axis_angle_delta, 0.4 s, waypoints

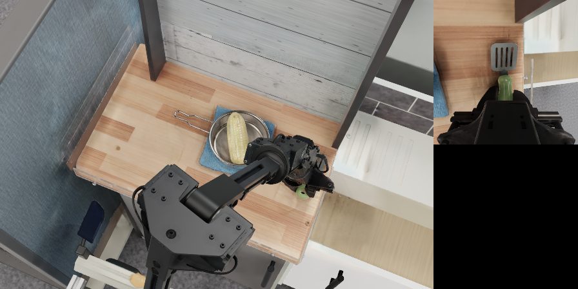R 306 -117 20, 13 -23 -97, -3 -97 23, 22. Camera -17 -105 850, 37 16 -92, 39 -92 0

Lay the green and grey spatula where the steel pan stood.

position: -0.2 0.2 3.9; rotation: 0.97 -0.13 0.22 0.3; gripper: 0.0
